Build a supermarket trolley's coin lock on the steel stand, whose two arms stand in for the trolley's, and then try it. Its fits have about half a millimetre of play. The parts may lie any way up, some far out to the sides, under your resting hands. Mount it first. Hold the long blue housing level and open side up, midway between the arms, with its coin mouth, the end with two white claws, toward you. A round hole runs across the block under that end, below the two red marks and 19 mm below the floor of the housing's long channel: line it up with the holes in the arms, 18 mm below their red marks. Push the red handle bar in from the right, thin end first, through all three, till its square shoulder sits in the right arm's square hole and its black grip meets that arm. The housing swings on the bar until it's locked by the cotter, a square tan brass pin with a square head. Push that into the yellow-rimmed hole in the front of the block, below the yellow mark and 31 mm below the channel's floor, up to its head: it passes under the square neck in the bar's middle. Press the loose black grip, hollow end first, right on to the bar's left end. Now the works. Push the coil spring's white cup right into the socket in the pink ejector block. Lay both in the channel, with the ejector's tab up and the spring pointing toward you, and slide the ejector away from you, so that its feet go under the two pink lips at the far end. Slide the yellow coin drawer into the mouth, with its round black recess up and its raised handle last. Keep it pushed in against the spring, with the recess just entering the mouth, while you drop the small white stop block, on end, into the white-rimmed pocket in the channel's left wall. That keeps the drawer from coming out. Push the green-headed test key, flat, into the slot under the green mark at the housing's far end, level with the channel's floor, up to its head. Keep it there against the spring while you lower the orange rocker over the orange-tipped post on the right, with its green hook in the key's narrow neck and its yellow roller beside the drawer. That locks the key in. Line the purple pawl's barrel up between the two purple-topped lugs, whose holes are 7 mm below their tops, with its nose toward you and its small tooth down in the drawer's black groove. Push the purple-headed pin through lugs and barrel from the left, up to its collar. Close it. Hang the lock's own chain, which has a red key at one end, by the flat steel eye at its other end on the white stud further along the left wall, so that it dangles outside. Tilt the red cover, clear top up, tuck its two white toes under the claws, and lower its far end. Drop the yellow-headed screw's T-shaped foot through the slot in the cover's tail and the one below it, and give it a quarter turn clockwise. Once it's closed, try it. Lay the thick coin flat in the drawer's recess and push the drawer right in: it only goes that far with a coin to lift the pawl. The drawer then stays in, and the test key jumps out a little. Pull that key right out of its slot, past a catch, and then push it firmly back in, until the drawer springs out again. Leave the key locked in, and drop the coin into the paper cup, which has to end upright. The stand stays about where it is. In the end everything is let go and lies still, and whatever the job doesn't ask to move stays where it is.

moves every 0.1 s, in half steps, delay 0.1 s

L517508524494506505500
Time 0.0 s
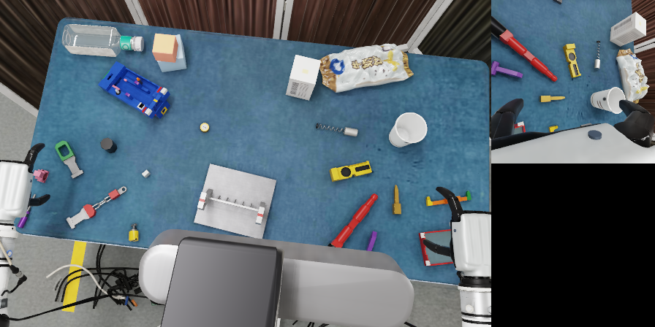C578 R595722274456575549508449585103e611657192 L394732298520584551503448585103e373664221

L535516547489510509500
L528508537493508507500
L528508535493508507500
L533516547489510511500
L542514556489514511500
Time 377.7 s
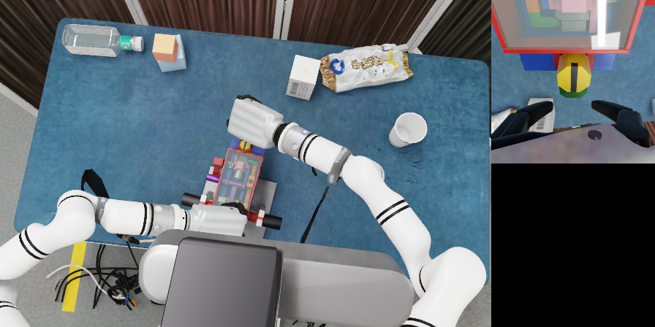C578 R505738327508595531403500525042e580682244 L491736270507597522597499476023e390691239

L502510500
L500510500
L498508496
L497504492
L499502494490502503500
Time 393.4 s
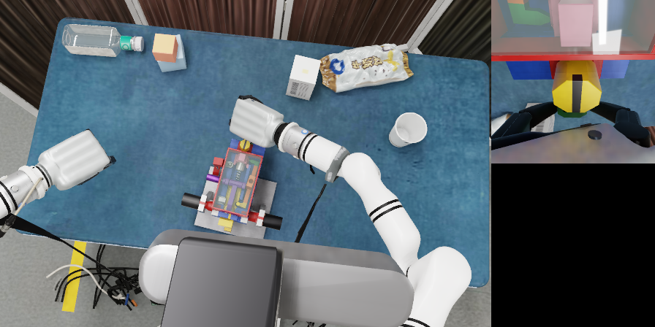C578 R506745329508595531403500526031e576687245 L426724296500600501578499562000e375678208

R501500510
R504500522
R504498520
R509496523
R509496525
R504498522
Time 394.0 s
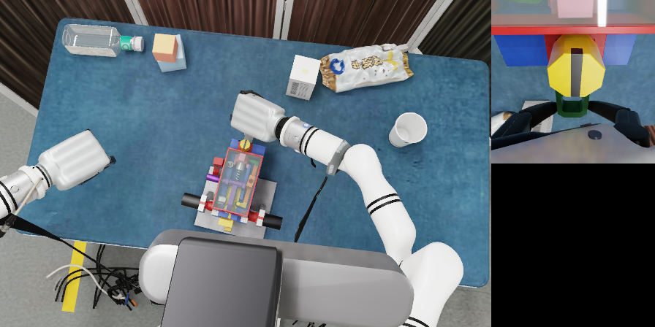C578 R507745332508595530403500526031e573687246 L426724296500600501578499562000e375678208

R503498514
R501498512
R501498514
R504498516
R501498514
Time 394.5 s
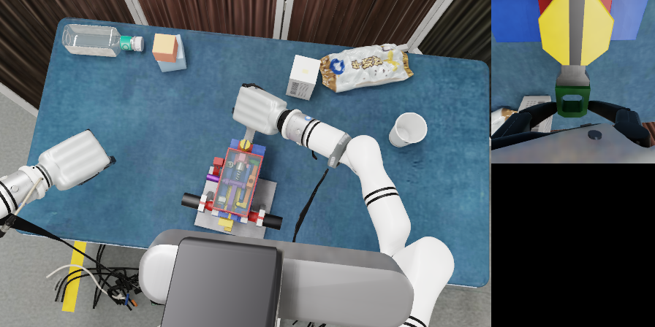C578 R508745336508595531403500526031e569686249 L426724296500600501578499562000e375678208

R501500508
hold
hold
hold
hold
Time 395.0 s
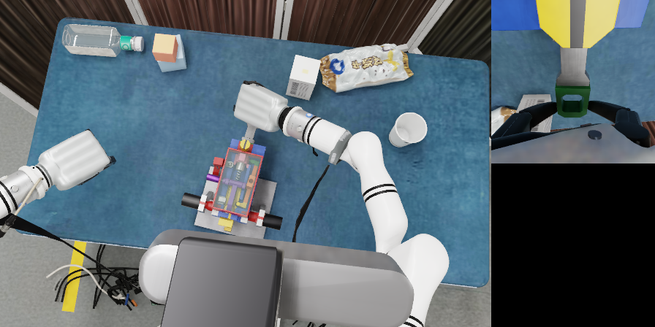C578 R508745337508595531403500526031e567685250 L426724296500600501578499562000e375678208

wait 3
R501498506
R501498510
R501498506
hold
R499500494
R497500490
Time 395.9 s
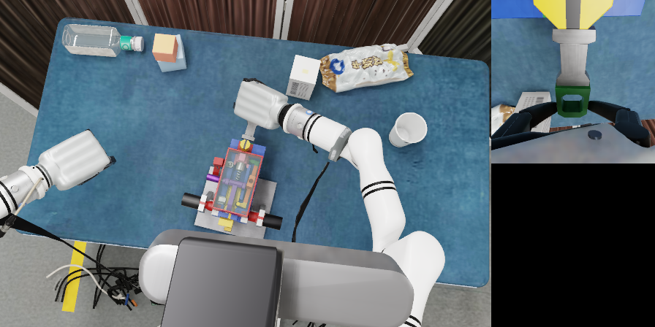C578 R508744338507595531403499526031e566685250 L426724296500600501578499562000e375678208

R501502490
R503500490
R503500490
R503502490
R499504486
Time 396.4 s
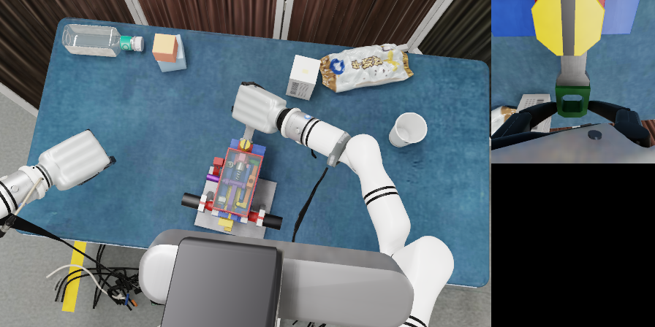C578 R508744336508595531404499527031e570686249 L426724296500600501578499562000e375678208

R496504482
R496506484
R494506485
R495506487
R493508487
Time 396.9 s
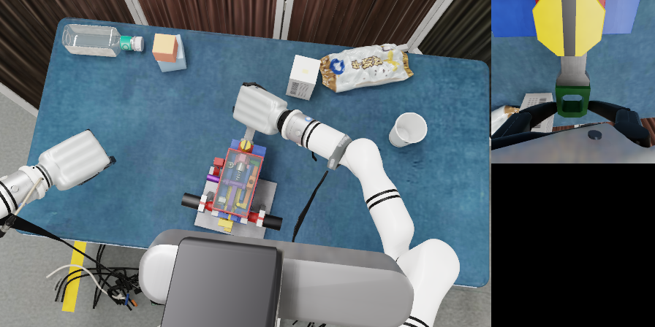C578 R508743336509594532404499528031e571686248 L426724296500600501578499562000e375678208

R493508487
R493506487
R493506487
R493506487
R493506487
R493506487
R493506487
R493506487
R493506487
R495508492
R496508498
R496506498
R501502506
R503502512
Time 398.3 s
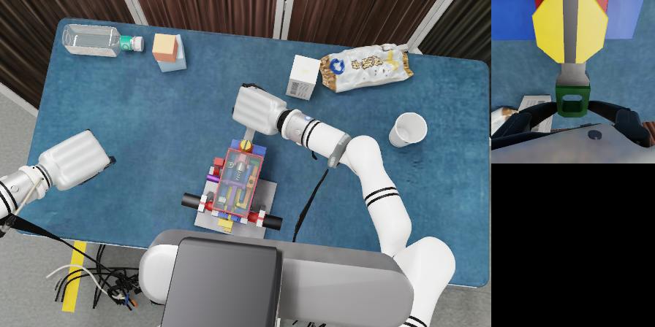C578 R508745336508595531403500526031e569686249 L426724296500600501578499562000e375678208

R501502506
hold
hold
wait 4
R500502500500496500490
R498502498500490500490
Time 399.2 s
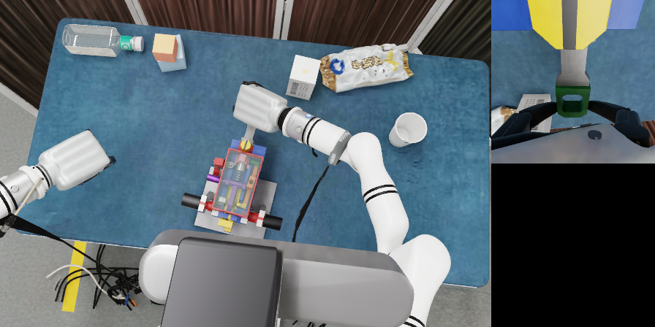C578 R508745337508595531403500525031e568685250 L426724296500600501578499562000e375678208

R496498496500494500490
R495498494
R500498496
R502498496
R501500494
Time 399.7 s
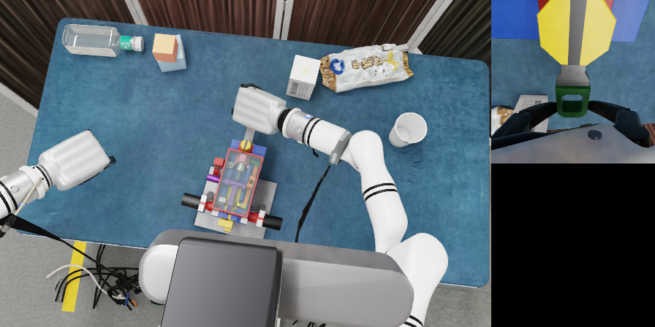C578 R507745335507595531403499522031e567685250 L426724296500600501578499562000e375678208

R501500492
R502500496
hold
hold
hold
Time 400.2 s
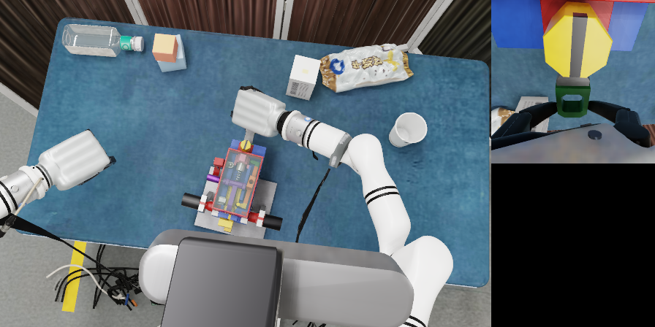C578 R507745334507595531402500522031e570686248 L426724296500600501578499562000e375678208

hold
R502500496
R501500492500504500490
R499500488
R499500486
R499500492
R497500490
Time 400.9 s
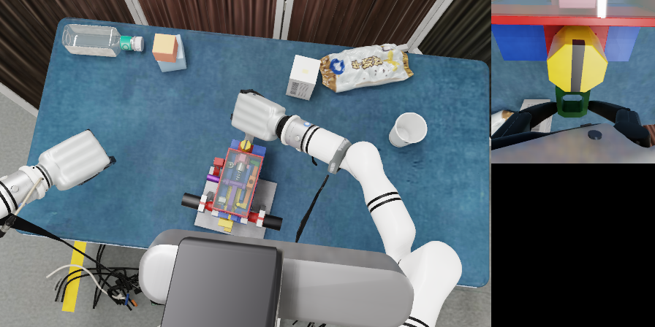C578 R507745332507595531403499524031e573686247 L426724296500600501578499562000e375678208

R495500487
R494502485
R495502487
R497502492
R500502496
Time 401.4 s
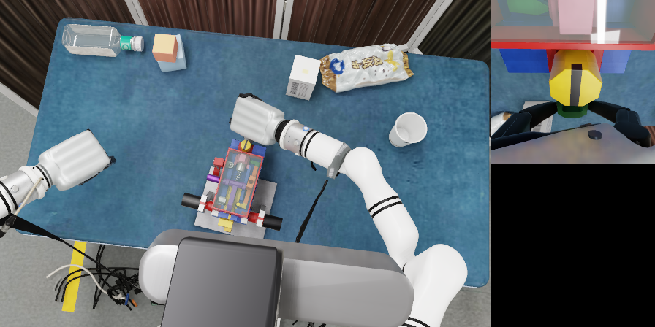C578 R506745330507595531403499524031e575686246 L426724296500600501578499562000e375678208

hold
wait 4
R500500496492498501507
R500500496486498501500
R498498500484500504500
R498498498482500504500
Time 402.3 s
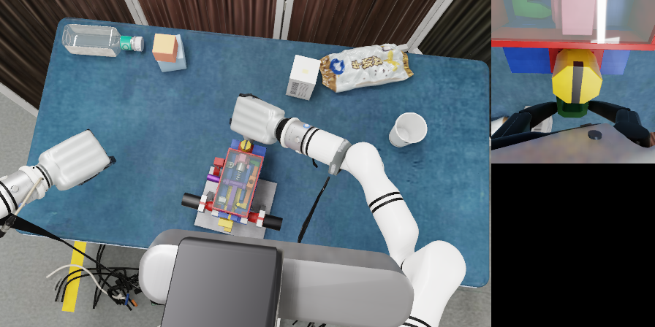C578 R506745329506597524403500524031e573684248 L426724296500600501578499562000e375678208

R498498498482500504500
R498498496482498504500
R496498496488498503500
R496498496
R496500498
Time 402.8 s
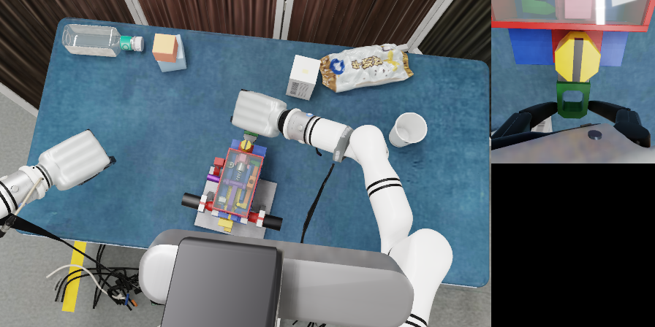C578 R507745329504599513403500524031e568681252 L426724296500600501578499562000e375678208

R496500498
R496498498
R496498498
R496498498
R496498498
R496498498
R496498498
R496498498
R496500498
R496500498
R496498496500500500490
R495498494
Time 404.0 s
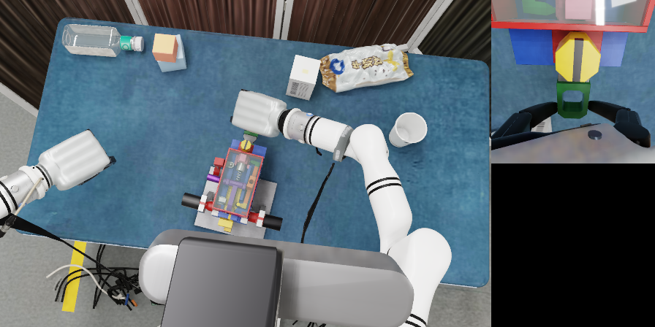C578 R506745329504599512403501523031e568681251 L426724296500600501578499562000e375678208

R495500490
R495500487
R494500485
R496500484
R497500488
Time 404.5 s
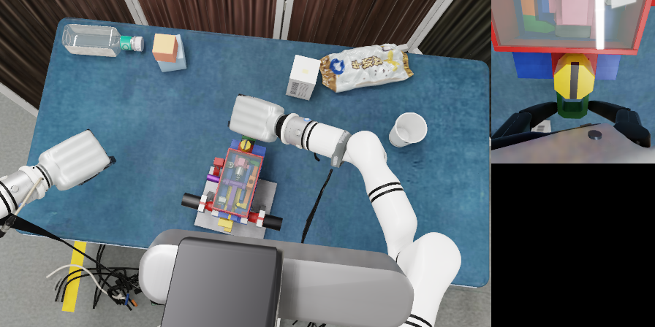C578 R505744326503599512403501523031e572682250 L426724296500600501578499562000e375678208

R497500490
R499500490
R499500492
R500500496
hold
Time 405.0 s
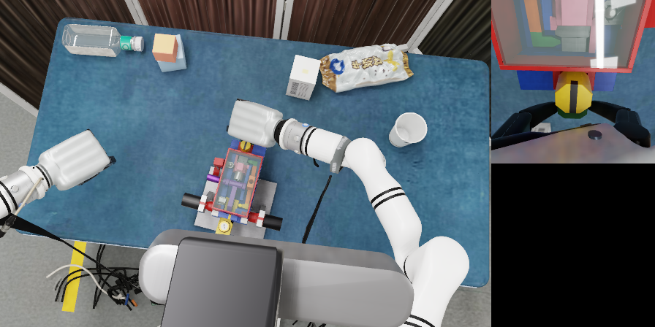C578 R505744324504599513403501523031e574682248 L426724296500600501578499562000e375678208

hold
R500502496
R500502496
hold
hold
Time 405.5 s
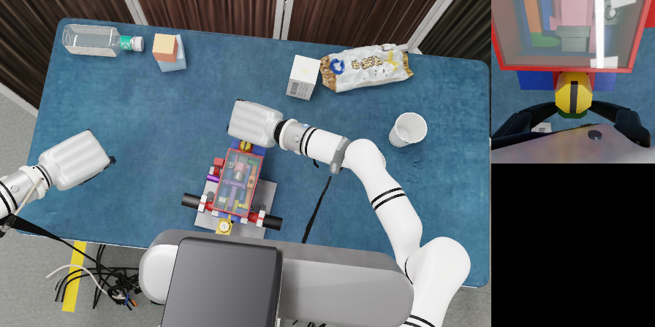C578 R505744324504599513403500524031e575682248 L426724296500600501578499562000e375678208

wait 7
R500502496500500502525
R500502496500500502525
R498502498500500500514
R503500510502502498505
R505498510
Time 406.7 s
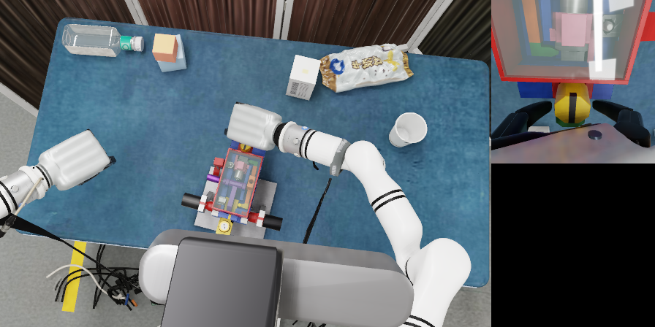C578 R504745322503599512403500523045e575682248 L426724296500600501578499562000e375678208

R505498510
R505498510
R505466508
R504432504
R500406496506498499500
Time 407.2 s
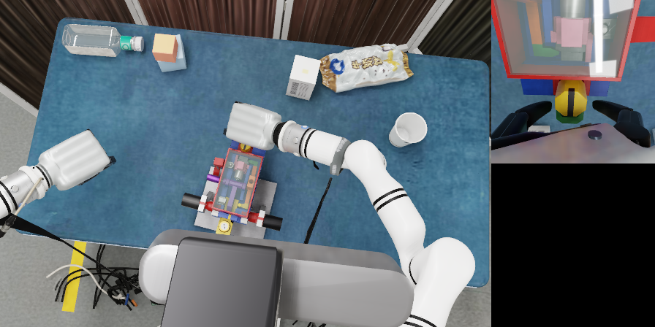C578 R504738321503599511403500523045e578677248 L426724296500600501578499562000e375678208

R493398487506496499500
R482412460506492499500
R477432436506490499500
R480468428504492498496
R485488437504496500500
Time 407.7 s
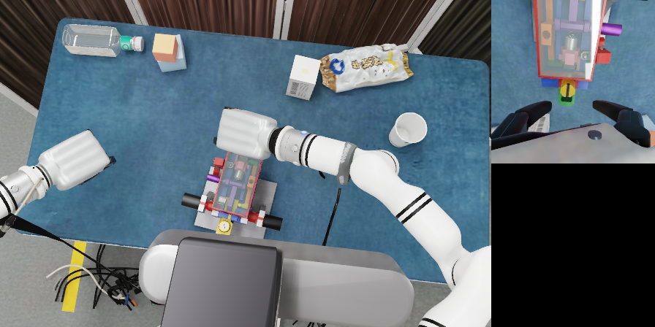C578 R499720307502599512401500516045e587663246 L426724296500600501578499562000e375678208

R487498439504496500500
R495496470
R495500470
R491502455504500500500
R487504437504496500500
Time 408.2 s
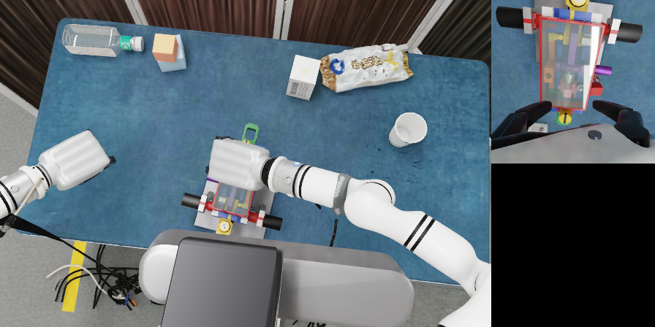C578 R496720295502599512401500513045e591658242 L426724296500600501578499562000e375678208

R495500468
R497508470
R494516458504500502500
R488522441
R493510471
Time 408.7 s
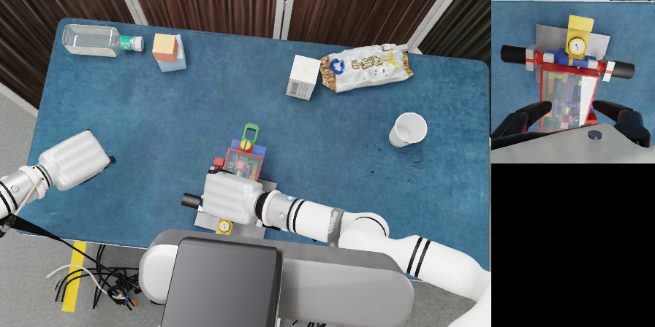C578 R493725279501599513401500510045e592654241 L426724296500600501578499562000e375678208

R493510475504498500500
R493514471
R492516463
R493512473
R497506488
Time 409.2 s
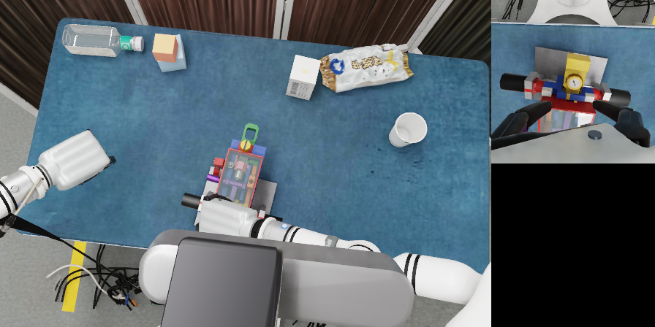C578 R491729269501599513400500509045e591653242 L426724296500600501578499562000e375678208

R496510498
R497514506
R499516506504500500500
R501512510
R501512510
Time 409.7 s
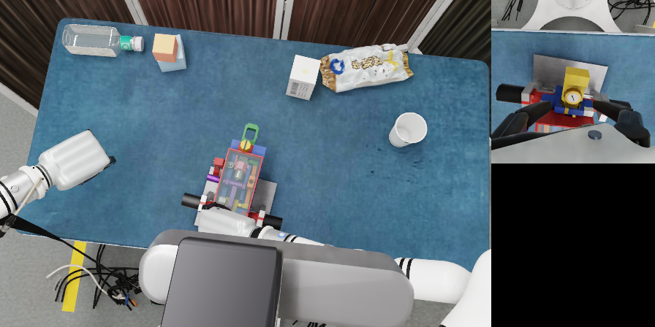C578 R490733267501599513400500508045e590655243 L426724296500600501578499562000e375678208

R501512510
R501512508
R499506510
R501502512
R501498514e506508495
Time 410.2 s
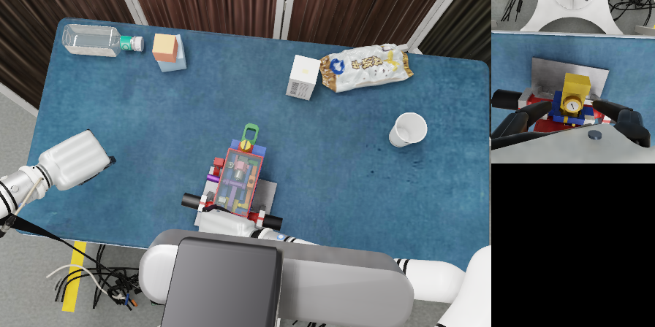C578 R490735266501599513400500508045e590658243 L426724296500600501578499562000e375678208

R501496512
R499496510
R499496510
R499496510
R499496510
R499496510
R501496510
R501496512
R501498512
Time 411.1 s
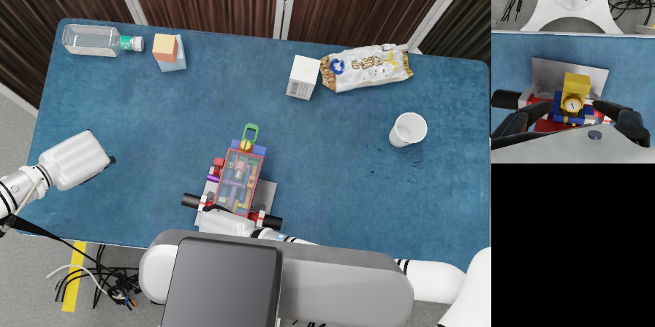C578 R490735266501599513400500508045e590659243 L426724296500600501578499562000e375678208

R501498512
R499496510
R499496510
R500502514e506512495
R502506520e505520493
R502508520502504504500
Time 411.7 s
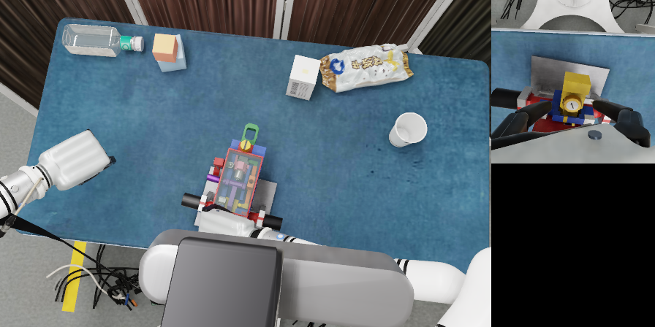C578 R490736267502599514400500508045e591660243 L426724296500600501578499562000e375678208

R500504518504502502500
R501500514e498500502
R499496512
R501498512
R501498512
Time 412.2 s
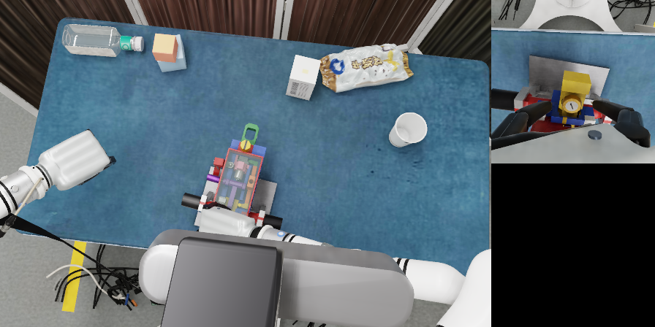C578 R490737268501599514400500508045e591662242 L426724296500600501578499562000e375678208

R501498512
R501496512
R501496512
R501496512
R501496512
R501496512
R501498510
R501498508
hold
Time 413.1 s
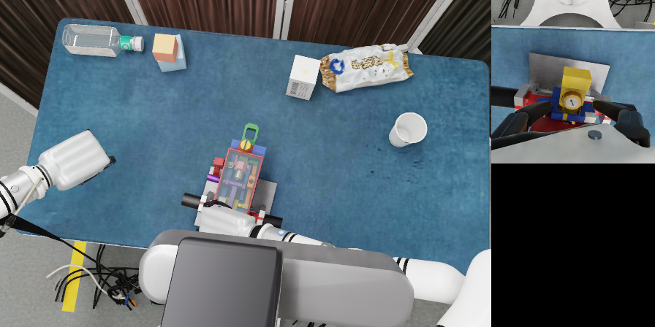C578 R490737269501599515400500509045e591662242 L426724296500600501578499562000e375678208

hold
hold
R500506500
R500512500
R502516498
R502514498
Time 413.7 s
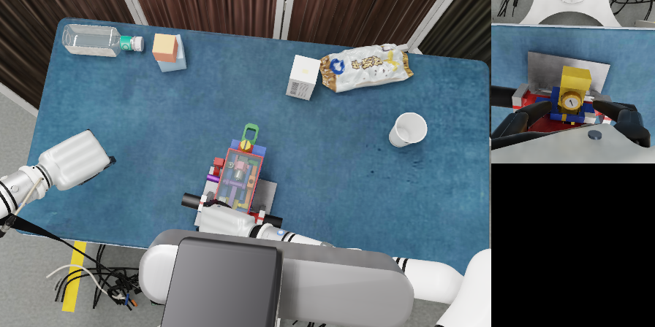C578 R490738269501599516400499508045e591663242 L426724296500600501578499562000e375678208

R502512498
R502512500
R500508500
hold
hold
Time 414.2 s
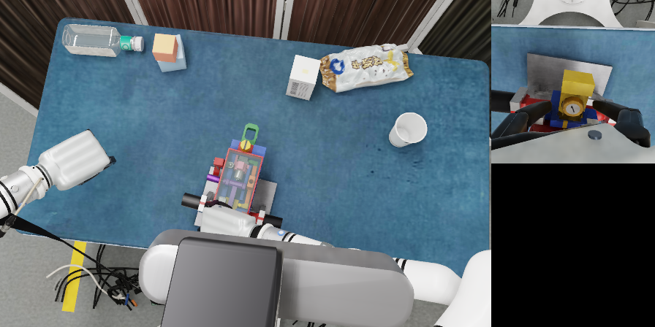C578 R491740269501599515400500509045e591666241 L426724296500600501578499562000e375678208

hold
R500500498
R500500496
R500500496500500500460
R500500498500500500460
R500500500500500500475
R500500500500500500475
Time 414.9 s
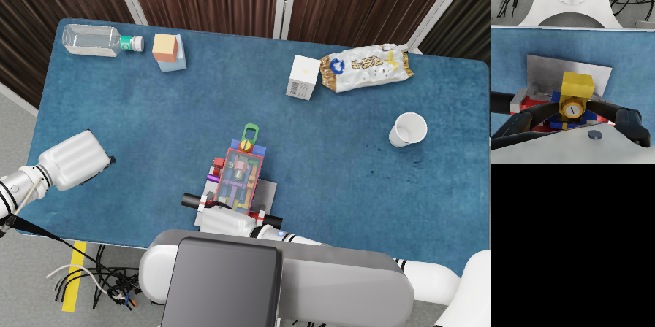C578 R491740269501599515400499509029e591665241 L426724296500600501578499562000e375678208

R500500500500500500475
R500492498
R500484498
R498458496
R498440496502500502489
R498460498
R500488498
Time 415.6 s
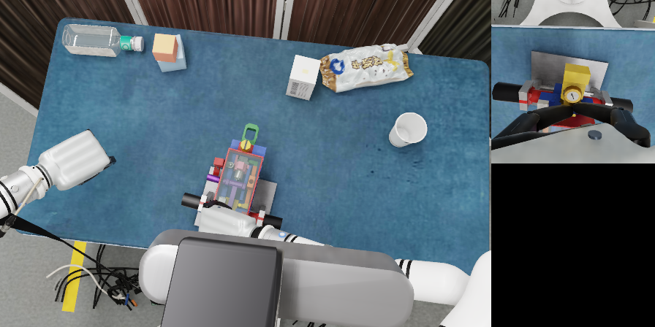C578 R490733268500599516400499509000e591658242 L426724296500600501578499562000e375678208

hold
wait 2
R501500492510496499538
R500502486520494500538
R500504480524492501522
R500506478528492501506
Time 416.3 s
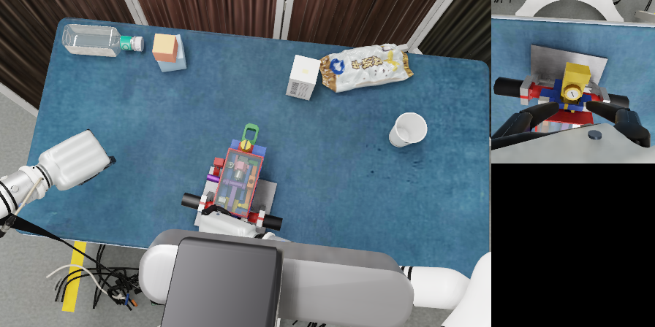C578 R490732266500596529400498504031e592660241 L426724296500600501578499562000e375678208

R500506478530492501500
R500506478526492501500
R500504486514496500500
R499504488512496501500
R499502488520494502500
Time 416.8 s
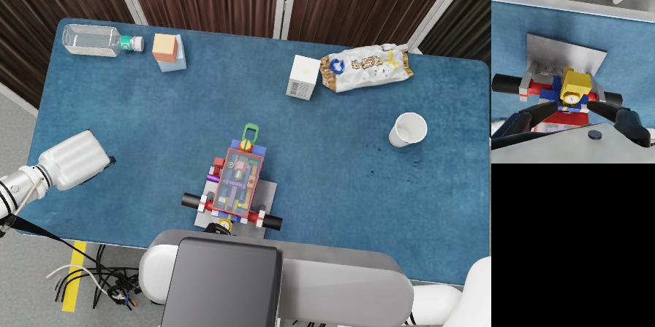C578 R490732262497587549400498497032e595668237 L426724296500600501578499562000e375678208

R500504484518494500500
R500504486518494500500
R499504486520494502500
R501506492512496501500
R502504498
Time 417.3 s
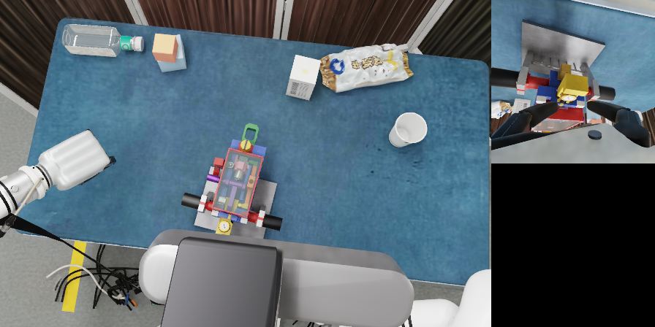C578 R490733259493578562400499491032e597675232 L426724296500600501578499562000e375678208

hold
hold
hold
R503500508490504499506
R501500514478508498506
R498496518472510499505
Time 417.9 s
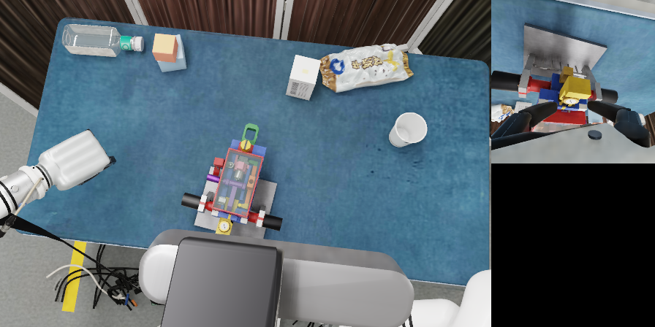C578 R491734261496583556400499494034e596672233 L426724296500600501578499562000e375678208

R498496518470510499500
R500498520470508501500
R500500522470508499500
R501504524472508497500e484464522
R498504522472508499500
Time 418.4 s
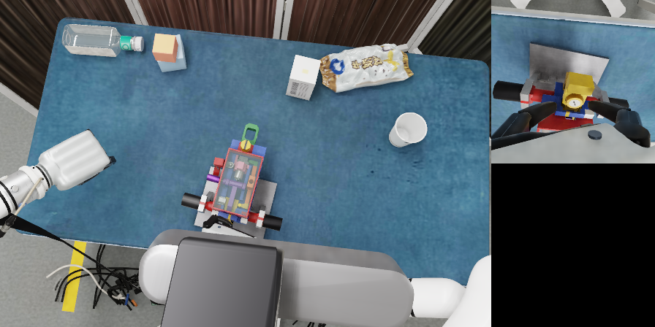C578 R491734265500596529400499504034e593663240 L426724296500600501578499562000e375678208

R500506518476508499500
R500504518480506498500
R499512510490502499500
R501516506
R498518498
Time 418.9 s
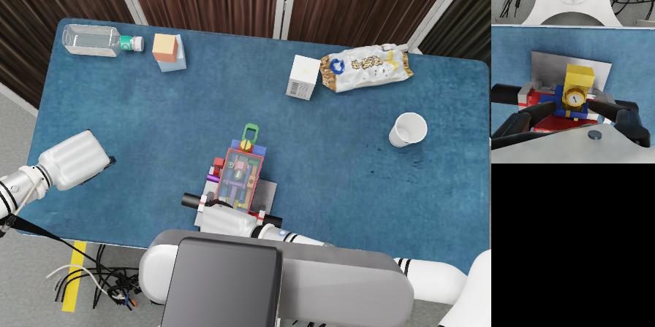C578 R491737269501599515400500509034e591661242 L426724296500600501578499562000e375678208

R500512500
R500512500
R500514502
R498512500
R498510500
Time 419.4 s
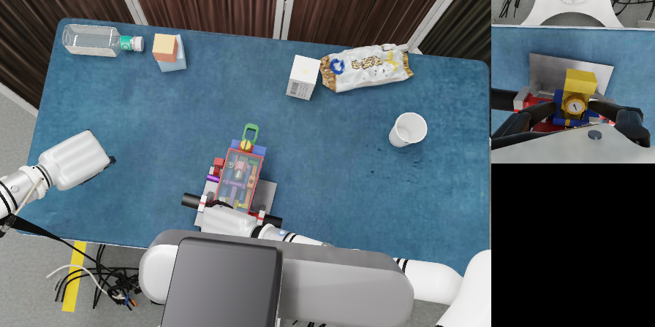C578 R491740269502599515400500509034e591664241 L426724296500600501578499562000e375678208

R500510500
R500508500
R500504500
hold
hold
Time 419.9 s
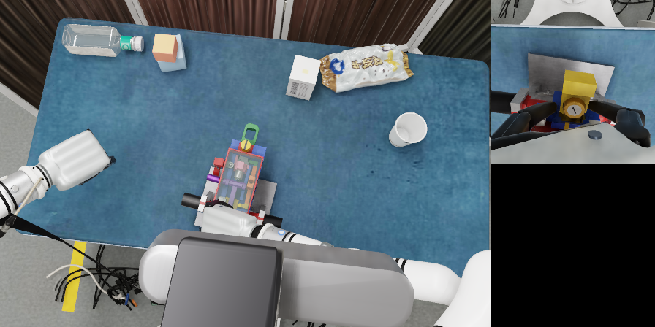C578 R491741269501599515400500509035e591666241 L426724296500600501578499562000e375678208

hold
R498502498
hold
R500500498500500500494
R500500498500500500494
R500500500500500500488
R500500500500500500488
R500500500500500500488
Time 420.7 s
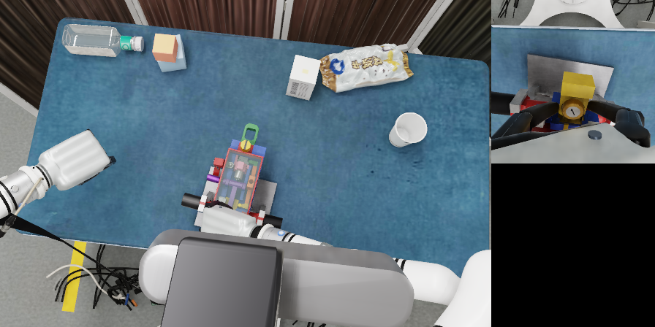C578 R491741269501599515400500509030e591666241 L426724296500600501578499562000e375678208

R500500500500500500494
R500500500500500500494
R500500500500500500494
R500500500500500500504
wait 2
R500498500500500500508
hold
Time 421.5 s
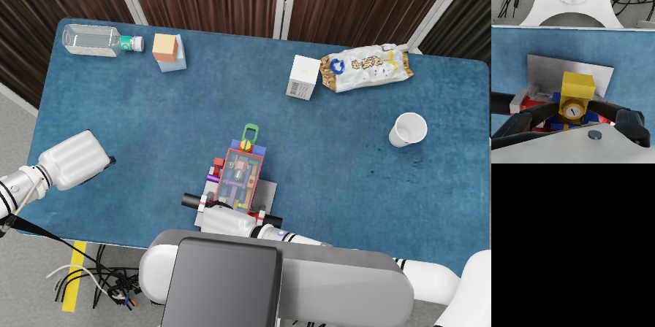C578 R491741269501599515400500509030e591666241 L426724296500600501578499562000e375678208

hold
R500496500
R500496500
R500496500
R498496500
